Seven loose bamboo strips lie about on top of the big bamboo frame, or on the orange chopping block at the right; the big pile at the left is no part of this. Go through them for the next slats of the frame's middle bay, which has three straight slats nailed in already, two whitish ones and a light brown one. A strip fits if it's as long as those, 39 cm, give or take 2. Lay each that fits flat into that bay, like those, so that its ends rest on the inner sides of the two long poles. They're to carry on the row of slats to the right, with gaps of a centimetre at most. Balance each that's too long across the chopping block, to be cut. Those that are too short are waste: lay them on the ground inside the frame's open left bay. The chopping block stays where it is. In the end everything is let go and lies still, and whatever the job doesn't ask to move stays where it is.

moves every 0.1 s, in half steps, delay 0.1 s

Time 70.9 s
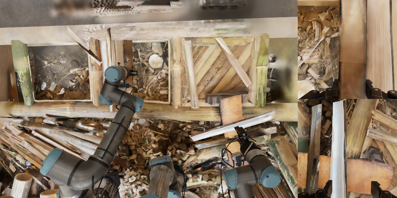C600 R566791178483594531471465589071 L419835254500600504400500501050

L498508498500500500514
L498504498500500500513
L498502498500500500513
L498500498500500500513
L498500498500500500513
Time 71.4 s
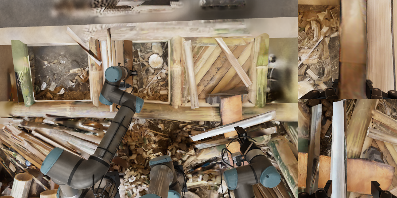C600 R566791178483594531471465589071 L418836254500600504400500501057

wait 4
L502496502
L502496502
hold
L502486500
L502476500
L502464500
L502458500
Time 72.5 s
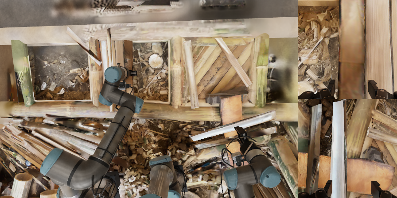C600 R566791178483594531471465589071 L418835254500600504400500501063

L502464500
L502462500
L502460500
L502456500
L502454500
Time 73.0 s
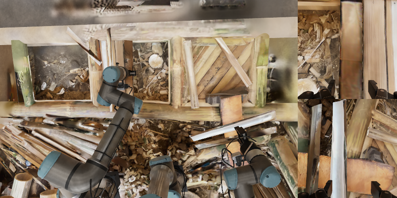C600 R566791178483594531471465589071 L418829254500600504400500501063

L502452500
L502452500
L502450500
L502450500
L502450500
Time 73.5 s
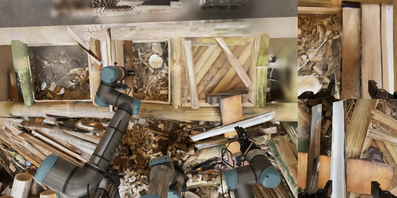C600 R566791178483594531471465589071 L418822254500600504400500501063

L502450500
L502462500
L502474502
L502486502
L502494502
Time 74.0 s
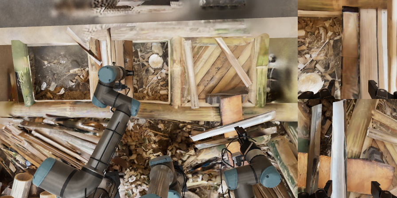C600 R566791178483594531471465589071 L418815254500600504400500501063

hold
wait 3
L489498511500494500500
L457494544500482500500
L406486587500462502500
L343480629502440502500
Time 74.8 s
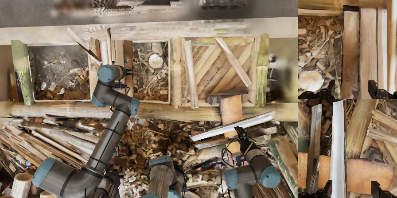C600 R566791178483594531471465589071 L417814256500600504400500498063

L283472661504420503500
L313476631504434501500
L277474632504426501500
L254474623504422501500
L300480592502436502500
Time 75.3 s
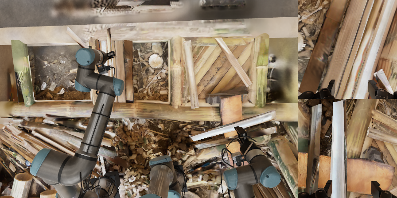C600 R566791178483594531471465589071 L391810276498600506406500465063

L285480582502434502500
L297484565502440502500
L325488549502450502500
L371492531502464502500
L419498517500478502500
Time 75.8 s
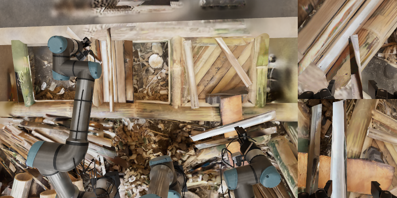C600 R566791178483594531471465589071 L361806289495600506423500436063

L455502508500488502500
L476504503500494500500
L486504500
L492504499
L494504499
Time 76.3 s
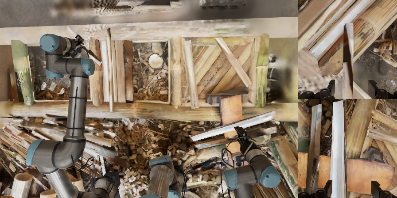C600 R566791178483594531471465589071 L353806290494600506428500431063

L498504500
hold
hold
hold
hold
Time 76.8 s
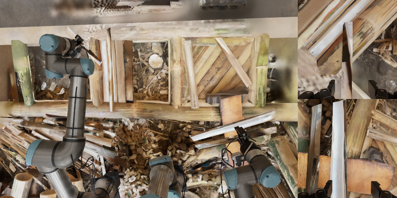C600 R566791178483594531471465589071 L352806290494600506428500431063

hold
L500510502502502498486
L499522506505502495486
L497534508507502493486
L493544509509502491490
L491546511509504491495
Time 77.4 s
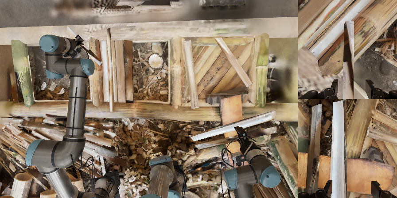C600 R566791178483594531471465589071 L352809291496600509428503431049

L491548511509504491500
L491546511509504491500
L493548509505502493500
L493548509503502496500
L493548509
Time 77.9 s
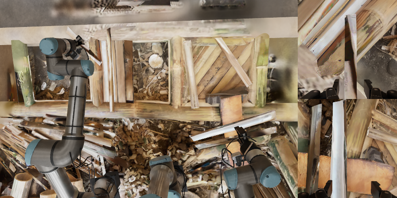C600 R566791178483594531471465589071 L352815293501599513427509433049

L493550509
L493546509
L495544509
L495546509
L497540506
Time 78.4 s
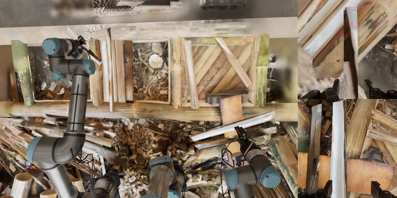C600 R566791178483594531471465589071 L351823294502599513426510433049

L497534504
L498530502
L498522500500500500460
L498514500500500500460
L498510498500500500460
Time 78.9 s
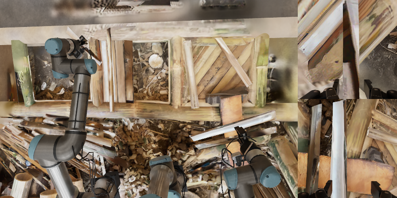C600 R566791178483594531471465589071 L351827295502599513426510433049

L498506498
L498504496500500500463
L498504496500500500469
L498504496500500500469
L498504496500500500469
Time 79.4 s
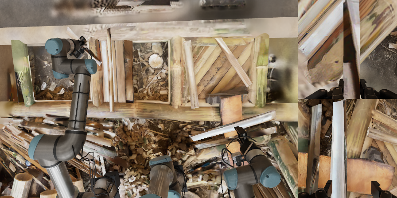C600 R566791178483594531471465589071 L351827295502599514426511433031

L498504496
L498504496
L498502496
L498502496
L498494496
L498486496
L498476496
L498464498
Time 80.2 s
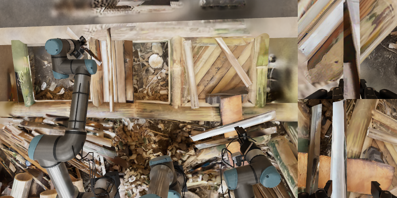C600 R566791178483594531471465589071 L351827295502599514426511433031

L498452500
L498446502
L498452502
L498450502
L498450502
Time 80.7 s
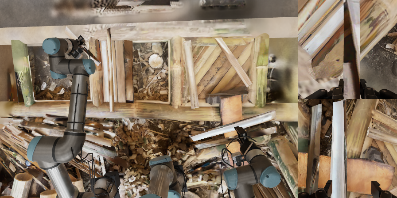C600 R566791178483594531471465589071 L351822295502599513426510433031

L500446500
L500444500
L500452500
L500462500
L498474502
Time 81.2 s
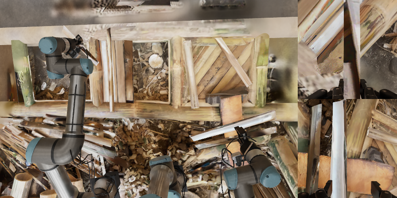C600 R566791178483594531471465589071 L351816295502599513426510433031

L498482502
L498488502
L500490500
L500492500
L500492500
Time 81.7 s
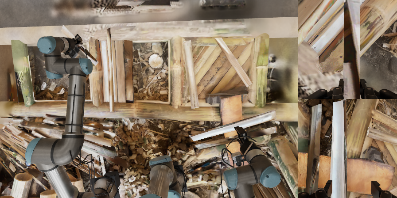C600 R566791178483594531471465589071 L351813295502599513426510433031

L500496500
hold
hold
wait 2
L441516467494490501490
L322546390484470502490
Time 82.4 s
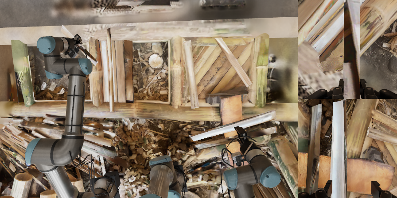C600 R566791178483594531471465589071 L350813295502599514426510433031

L325544392484472502490
L240564316478456503490
L297550349482464502490
L303550336482464500490
L365534380488474500490
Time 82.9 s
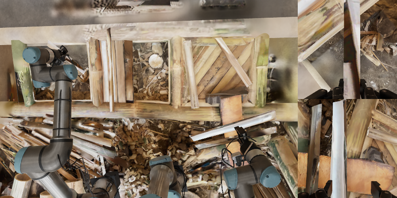C600 R566791178483594531471465589071 L323820277499600505438503422031

L413522419492484499490
L452512454496490501490
L475506477
L489502489
L494500497
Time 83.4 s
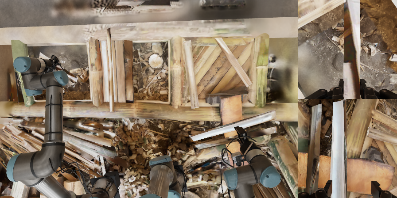C600 R566791178483594531471465589071 L309823264499600500445500416031

hold
hold
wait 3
L502512502
L502524502
L502538500
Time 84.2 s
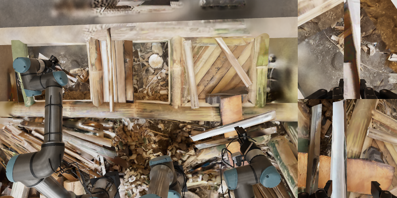C600 R566791178483594531471465589071 L308823264498600501446500416031

L502548500
L502554498
L502556498
L502552498
L502552498
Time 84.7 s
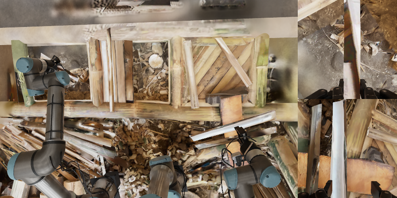C600 R566791178483594531471465589071 L308830264498600501446500416031

L501552496
L501554496
L501556496
L501556496
L504556498
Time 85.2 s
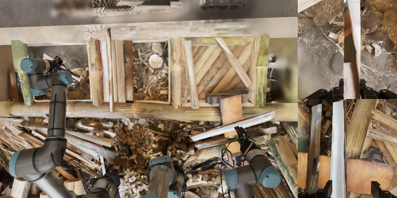C600 R566791178483594531471465589071 L308836264498600501446500416031

L504556498
L502552498
L502552498
L501554496
L503554496
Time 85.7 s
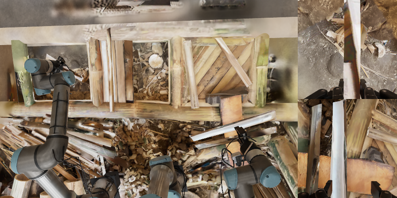C600 R566791178483594531471465589071 L308844264498600501446500416031

L503556496
L503556496
L501556496
L502556498
L502552498
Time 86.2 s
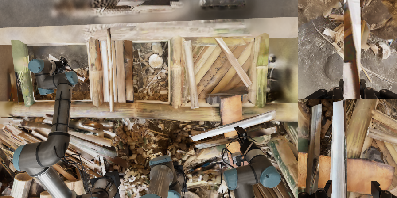C600 R566791178483594531471465589071 L308851264498600501446500416031

L502552498
L502550498
L502542498
L502536498
L502530498
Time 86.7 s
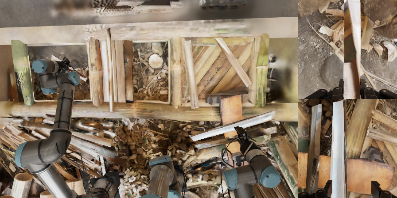C600 R566791178483594531471465589071 L308858264498600501446500416031

L502522498
L502516498
L502512500500502500522
L502508500500502500522
L502506500500502500522
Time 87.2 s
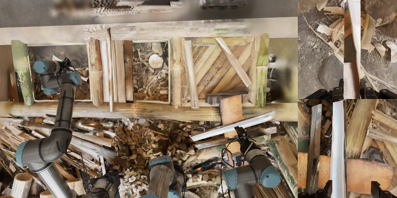C600 R566791178483594531471465589071 L308860264498600501446500416031

L502504500500500500522
L502502500500500500519
L502500498500500498505
hold
hold
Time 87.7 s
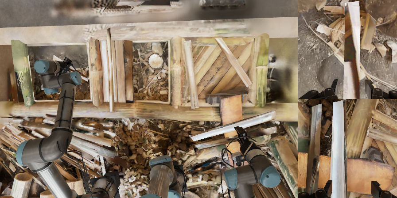C600 R566791178483594531471465589071 L309861264499600501445500416053

hold
hold
hold
hold
hold
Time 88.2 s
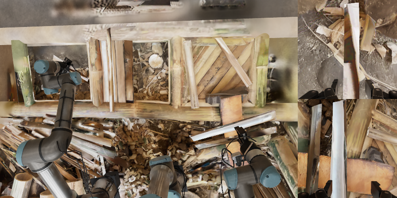C600 R566791178483594531471465589071 L309861264499600501445500416053

L498486502
L500474502
L500462502
L500456502
L500462502
L500462502500500502535
L502460500500500502534
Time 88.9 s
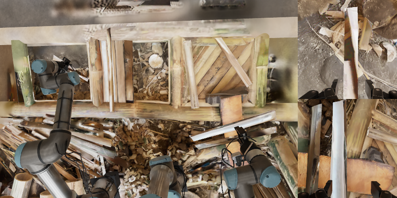C600 R566791178483594531471465589071 L309856264499600501445500416053

L502456500500500502534
L502454500500500500534
L502452502500500500523
L502450502500500500509
L502454502
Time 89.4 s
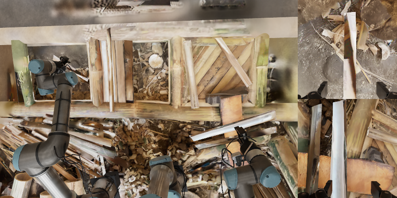C600 R566791178483594531471465589071 L308849264499600501445500416087

L502452504
L502452504
L502450504
L502450504
L502448504
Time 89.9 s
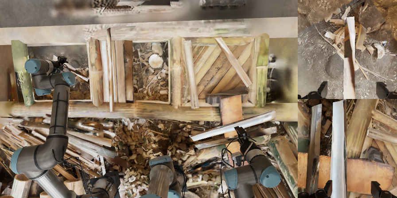C600 R566791178483594531471465589071 L308843263499600501445500416087

L502448504
L502452504
L502464504
L502476504
L502486504
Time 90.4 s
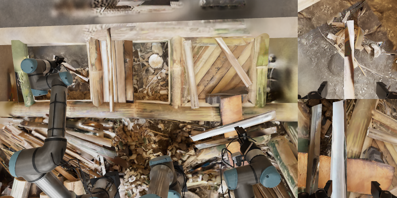C600 R566791178483594531471465589071 L308836263499600501445500416087

L502492504
L502496504
hold
hold
hold
